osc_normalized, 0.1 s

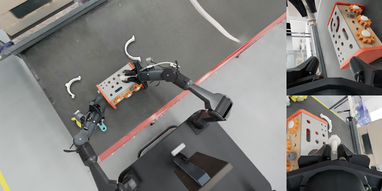R 428 -79 268, 65 61 -45, 63 -11 77, 11. L 415 111 241, 52 -73 -43, -35 28 -89, 58. Camera 165 47 1021, 18 -15 -97, -64 -77 1

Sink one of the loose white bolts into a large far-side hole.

[-0.002, 0.004, -0.003, 0.000, 0.000, 0.000, 1.00, 0.005, -0.008, 0.006, -0.001, 0.005, -0.002, -0.31]
